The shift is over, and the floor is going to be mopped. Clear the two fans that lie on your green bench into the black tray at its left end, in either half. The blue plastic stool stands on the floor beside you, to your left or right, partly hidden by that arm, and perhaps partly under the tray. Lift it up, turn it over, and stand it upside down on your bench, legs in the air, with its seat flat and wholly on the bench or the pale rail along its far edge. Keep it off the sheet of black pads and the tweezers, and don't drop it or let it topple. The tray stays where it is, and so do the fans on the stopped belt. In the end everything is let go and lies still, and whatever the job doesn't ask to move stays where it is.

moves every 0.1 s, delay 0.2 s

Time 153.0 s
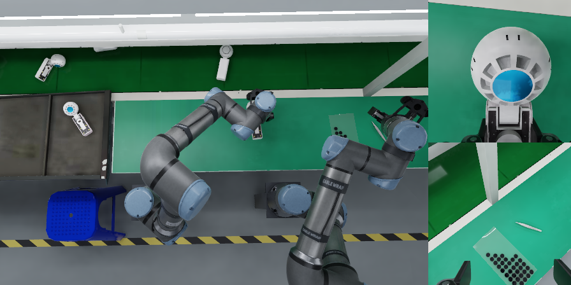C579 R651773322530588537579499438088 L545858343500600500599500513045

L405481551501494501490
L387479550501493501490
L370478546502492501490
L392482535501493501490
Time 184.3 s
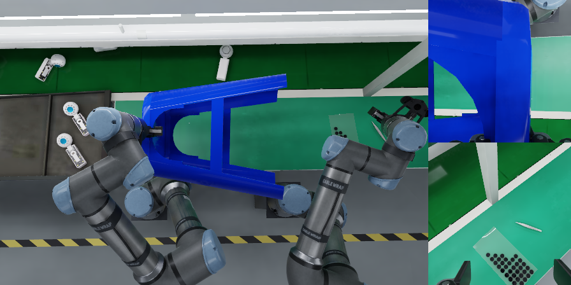C579 R651773322530588537579499438088 L451753306514598514401514503032

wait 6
L501505506500501498490
L504518522498504493490
L509539544495508485490
L518567567493512476490
L531595583490515467490
L528582568492513472490
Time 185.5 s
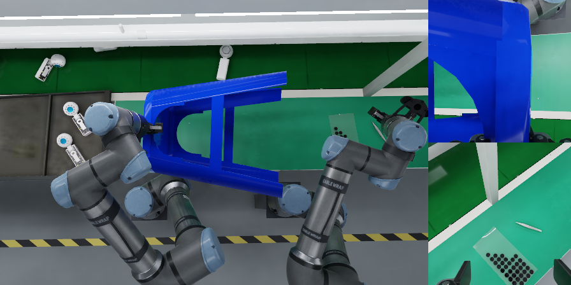C579 R651773322530588537579499438088 L451757311520597512402519505032

L541602569491513467490
L555619562489513461490
L548599547491510468490
L562615538490508463490
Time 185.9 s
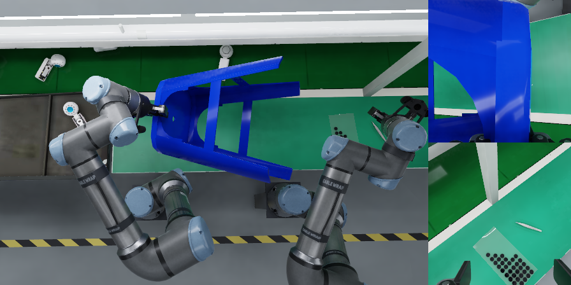C579 R651773322530588537579499438088 L458778329545589502411544514032

L548585522492505473490
L561599513491503468490
L572608499489501464490
L560588495491500471490
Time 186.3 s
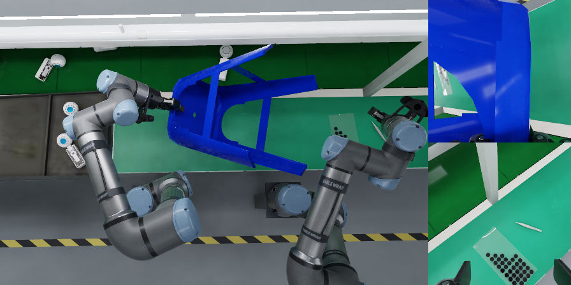C579 R651773322530588537579499438088 L471804340568572492429569516032

L567591482490498469490
L568585471490496470490
L567579462489494471490
L560567460490493475490
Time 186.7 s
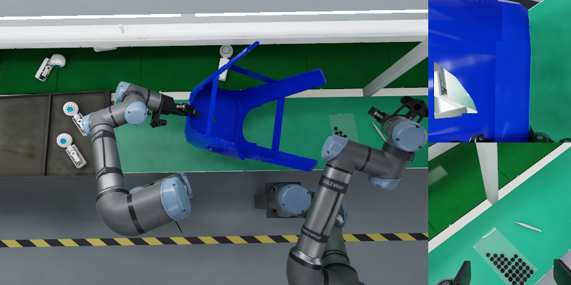C579 R651773322530588537579499438088 L486827340585551487450586511032

L546549464492494481490
L530531474494495488490
L518518483496497493490
L509509490498499496490
